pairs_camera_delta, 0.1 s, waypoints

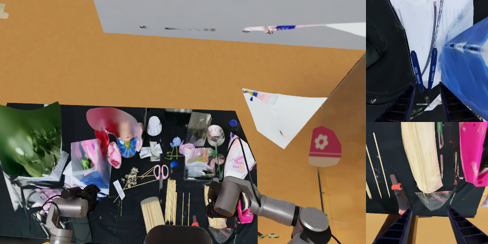R 154 396 1196, -1 48 88, 100 4 -1, 59. L -394 342 1333, 5 9 99, 13 -99 8, 43. Camera 1371, 1 -48 -88

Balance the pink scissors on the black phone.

R: position x=+0 y=+0 z=+0 rotation rx=+0.0 ry=+0.1 rz=+0.1 grip=+1 | L: position x=+14 y=-9 z=-30 rotation rx=+0.4 ry=-0.4 rz=-0.4 grip=-1
